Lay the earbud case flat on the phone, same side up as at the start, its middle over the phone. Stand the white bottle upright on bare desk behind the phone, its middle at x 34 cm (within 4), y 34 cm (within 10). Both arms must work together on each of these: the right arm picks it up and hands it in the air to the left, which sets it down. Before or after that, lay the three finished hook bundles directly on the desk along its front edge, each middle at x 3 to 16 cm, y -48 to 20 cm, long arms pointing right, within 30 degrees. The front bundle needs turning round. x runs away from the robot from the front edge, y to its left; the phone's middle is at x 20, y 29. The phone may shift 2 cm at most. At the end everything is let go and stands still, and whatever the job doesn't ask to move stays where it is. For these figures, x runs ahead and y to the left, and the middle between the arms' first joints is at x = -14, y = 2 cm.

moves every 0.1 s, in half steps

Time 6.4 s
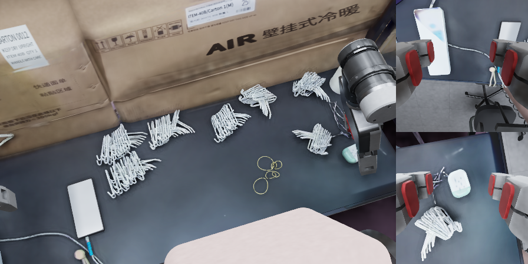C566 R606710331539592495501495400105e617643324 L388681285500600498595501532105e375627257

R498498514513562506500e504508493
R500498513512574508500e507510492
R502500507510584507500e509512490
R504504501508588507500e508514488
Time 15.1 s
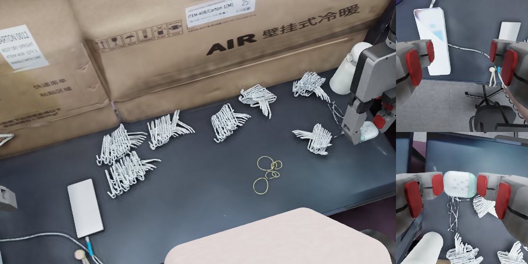C566 R605697336512595470407500463056e624631327 L388681285500600498595501532105e375627257

hold
hold
R483500501501502502500e493500502
R435502508503506505500e469496508
R371500513505508510500e438490513
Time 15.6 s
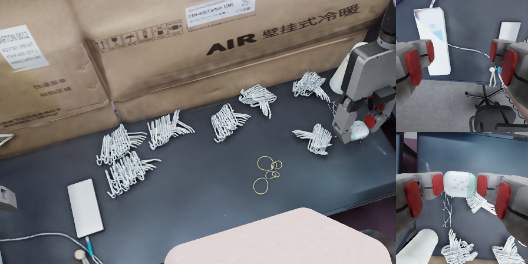C566 R596698337508595471406498467056e619630328 L388681285500600498595501532105e375627257

R320492510509512513500e411482514
R284478500510514515500e391472510
R263464485510516517500e377462502
R258452465510516517500e372452490
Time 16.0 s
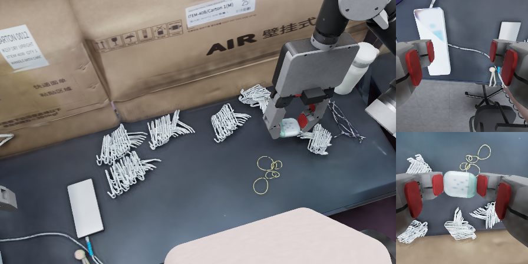C566 R550693336494597478403489479056e597624329 L388681285500600498595501532105e375627257

R270446446510514515500e378446477
R296444437509512513500e389444468
R330448434507510512500e407450463
R376458441505508510500e432462468
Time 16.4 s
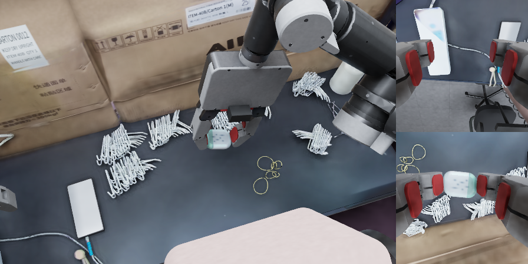C566 R509682324482597484403480488056e576614323 L388681285500600498595501532105e375627257

R430474461505504506500e461476478
R475490485e484490491
R495498496
hold
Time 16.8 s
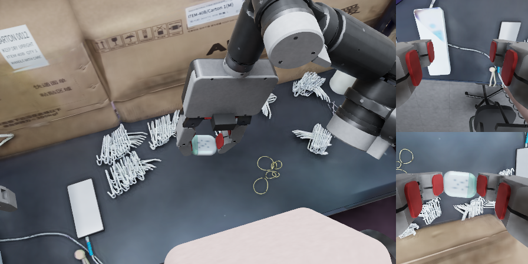C566 R504680320481597486403479488056e572611321 L388681285500600498595501532105e375627257

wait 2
L510502507501498498500e503502503
L540510520502490492500e514510508
L579520537503480484500e529520517
L616524552501472475500e543528523
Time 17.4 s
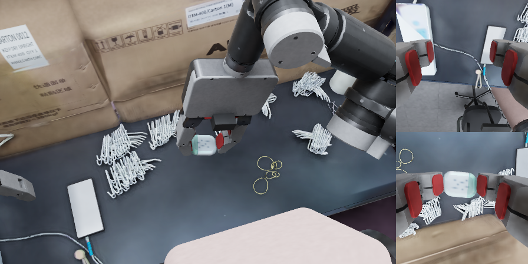C566 R504680320481597486403479488056e572611321 L400683291509600500590492542106e379630259

L647524561499464468500e555534526
L672522567498458464500e566540525
L691516568493454460500e576544524
L701504562488452457500e583542522
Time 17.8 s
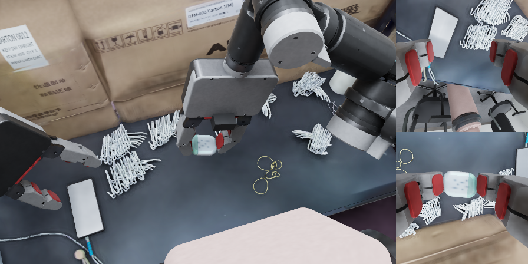C566 R504680320481597486403479488056e572611321 L437687305535593505566472570106e393638265

L702492557484452456500e587538517
L697482553479454457500e588534511
L687472546476456460500e588526507
L670466539475460464500e580522503
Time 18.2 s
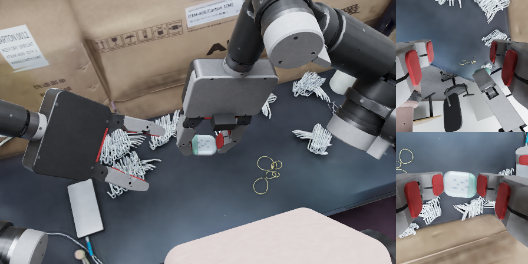C566 R504680320481597486403479488056e572611321 L478682317561579508527470591106e411644267

L645464530477466466500e571516498
L616466523479472473500e559512496
L585472516485480481500e545506496
L550482508491490487500e526504497
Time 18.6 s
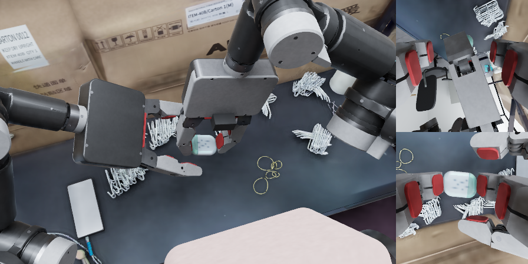C566 R504680320481597486403479489056e572611321 L499675321572568511505479598106e422646267

L518494501495496494500e509502498
L504498501
hold
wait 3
L502504499500500500464
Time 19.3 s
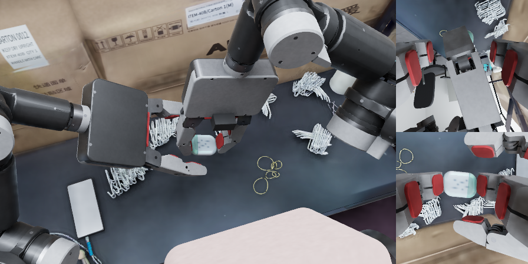C566 R504680321481597486403479489056e572611321 L501675321573568511503481598083e423646266

L504508499502500501464
L504508501502500501508e473504500
L504506501e464500502
L498510499
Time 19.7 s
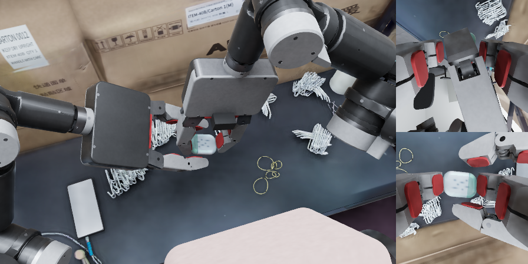C566 R504680321481597487403479489056e572611321 L502677321573568511503481598069e419647266

L502506499
L504504499
L504504501e479496502
L502504501e472494502
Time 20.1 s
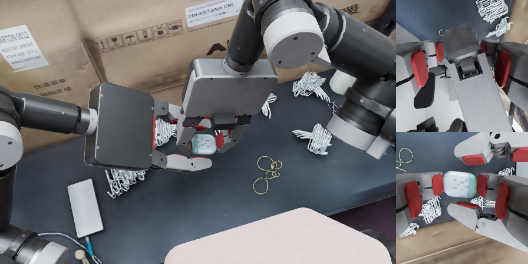C566 R504680321481597487403479489056e572611321 L503677321573567511504480598070e418648266

L498508499499502502495
L500504500500502500495
L502504501
L502504501
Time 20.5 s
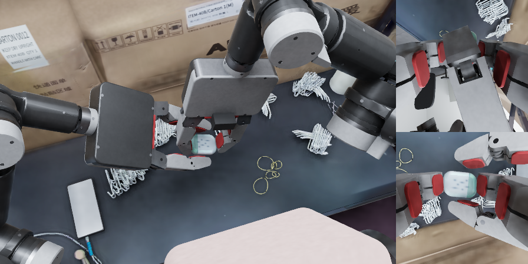C566 R504680321481597487403479489056e572611321 L503678321573567510504480598064e416647266

L502504501e485498500
L504504501e483496501
L500506500
L502504501
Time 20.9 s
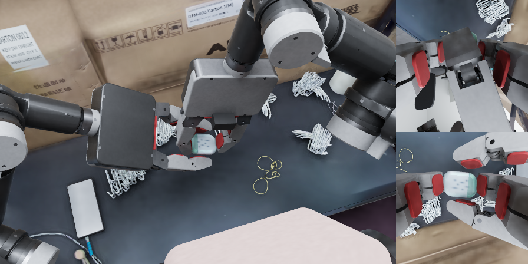C566 R504680321481597487403479489056e572611321 L504679321573567510505480598064e414647266

hold
L501502498500500500475
L501500498500500500474
hold
